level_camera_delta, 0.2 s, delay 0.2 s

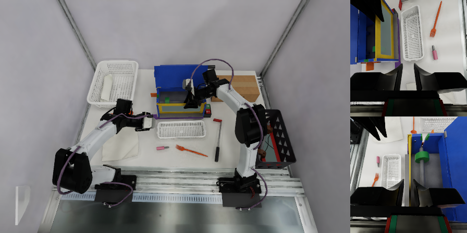R 51 812 555, -87 49 -2, -1 2 100, 25. L -123 825 443, 81 55 20, -3 37 -93, 31. Camera 960, 0 86 51, 100 0 0

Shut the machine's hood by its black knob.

R511446511486514508499 L507523461478487529501
